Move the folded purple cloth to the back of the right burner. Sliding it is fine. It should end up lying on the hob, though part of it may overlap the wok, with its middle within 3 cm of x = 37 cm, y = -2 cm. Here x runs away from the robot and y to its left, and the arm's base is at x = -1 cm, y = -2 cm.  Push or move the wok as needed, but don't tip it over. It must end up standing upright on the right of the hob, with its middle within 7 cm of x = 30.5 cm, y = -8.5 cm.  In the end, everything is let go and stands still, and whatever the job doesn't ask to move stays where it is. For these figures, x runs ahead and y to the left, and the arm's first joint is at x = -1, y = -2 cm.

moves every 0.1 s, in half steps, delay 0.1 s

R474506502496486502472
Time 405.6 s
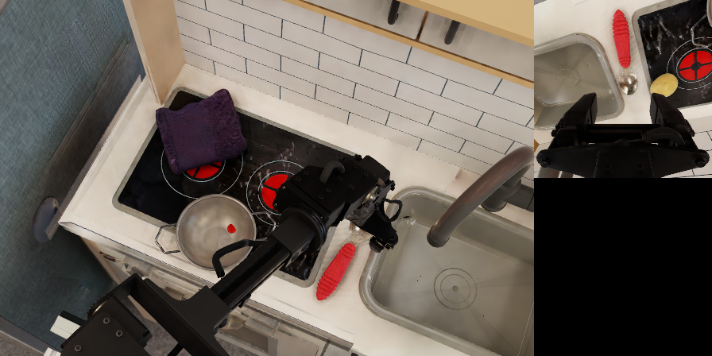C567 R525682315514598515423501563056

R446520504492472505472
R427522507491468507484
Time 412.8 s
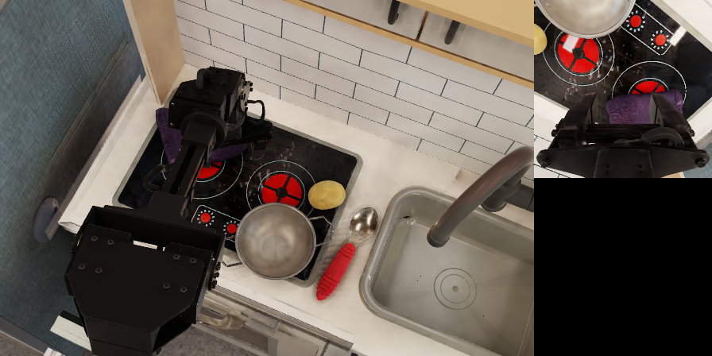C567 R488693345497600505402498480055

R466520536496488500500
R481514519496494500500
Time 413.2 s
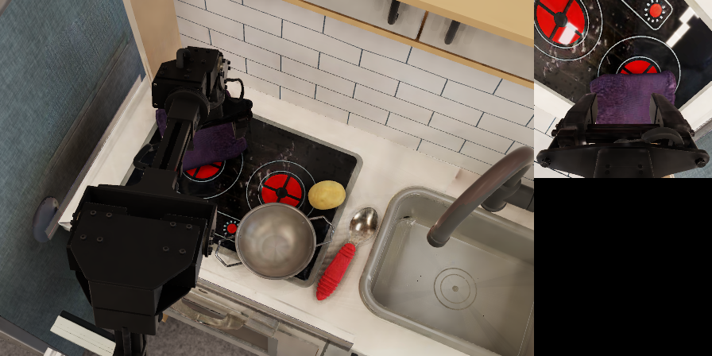C567 R483695351497600504404498473055

R485516517498492500500
R485516513498492500500
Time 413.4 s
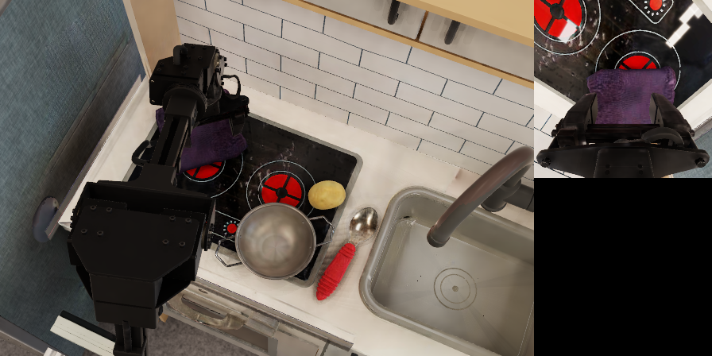C567 R482696353497600504404498472055

R487514511498494500500
R489512511498494498500
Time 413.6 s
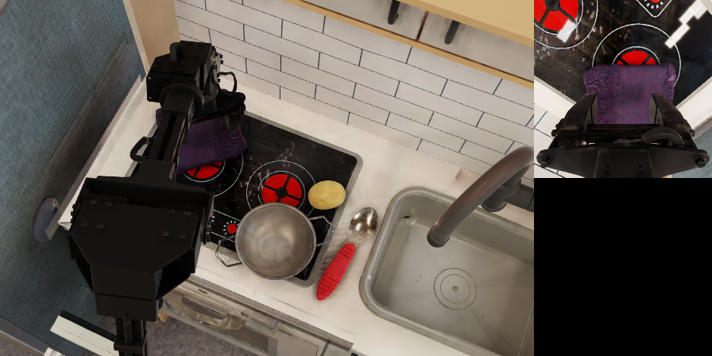C567 R480697354497600503404498471055

R489512509498492500500
R489514509498492500500
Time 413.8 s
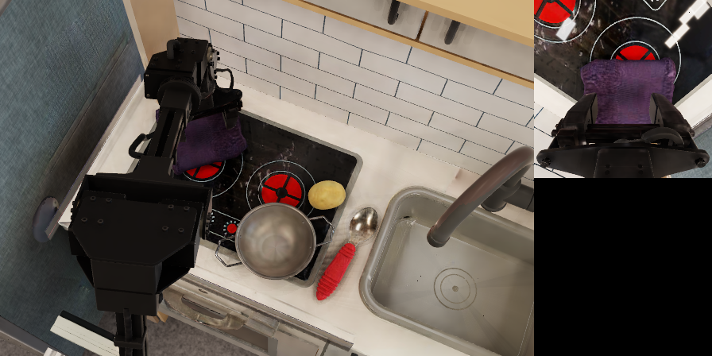C567 R480697355497600503405498469055

R492512505
R494508502
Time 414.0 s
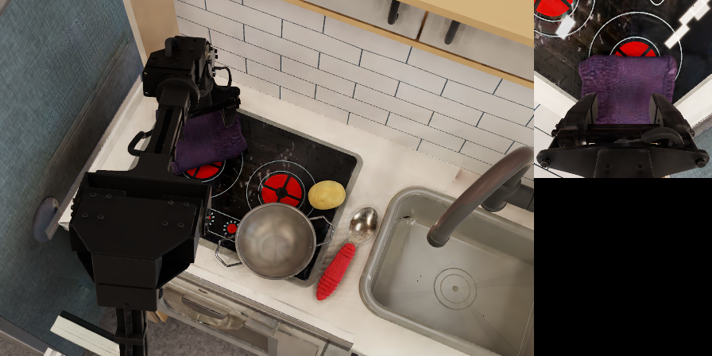C567 R479698356497600503405498468055

R496506500
R498506498
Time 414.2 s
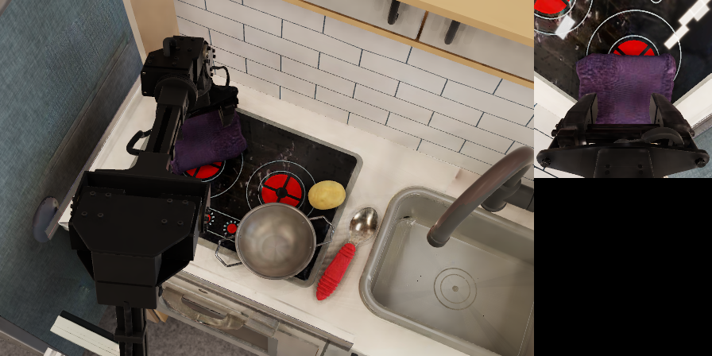C567 R478698357497600503406498467055

R498504498
R498506498
R498506498
R498504498
R498506498
R498506498
R498504498
R498506498
R498506498
R498506498
R498520498
R498534498
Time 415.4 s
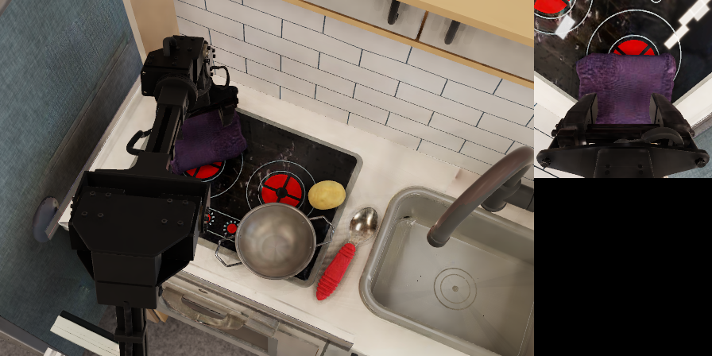C567 R478698357497600503406498467055

R500538498
R500532500
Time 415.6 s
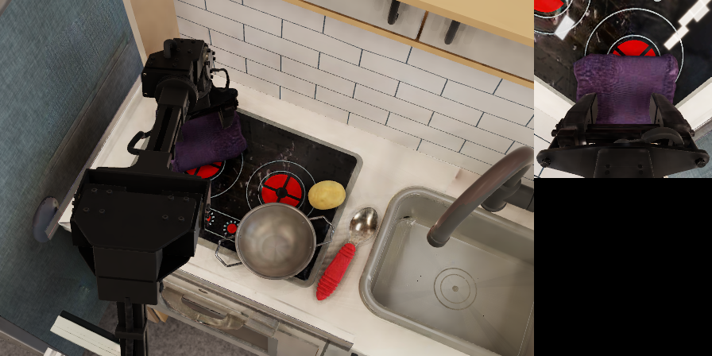C567 R478701357497600503406498467055

R512520497
R524512494500496500500
